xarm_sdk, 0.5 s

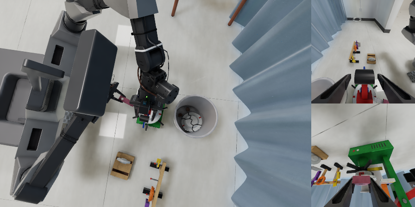R 163 51 224, 72 -25 -65, 33 95 0, 26. L 316 -43 449, -5 -64 -77, -100 7 0, 56. Camera 365 -89 1080, -2 16 -99, 99 15 0
right.set_servo_cartesian([162.7, 50.6, 224.4, 179.7, 49.6, 160.7])
right.set_gripper_position(232)
left.set_servo_cartesian([316.0, -43.5, 449.1, 179.7, -40.0, -93.9])
left.set_gripper_position(504)

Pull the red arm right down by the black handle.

right.set_servo_cartesian([162.7, 50.7, 224.4, 179.6, 49.6, 160.7])
right.set_gripper_position(0)
left.set_servo_cartesian([315.0, -49.9, 442.9, 179.7, -40.1, -94.0])
left.set_gripper_position(121)
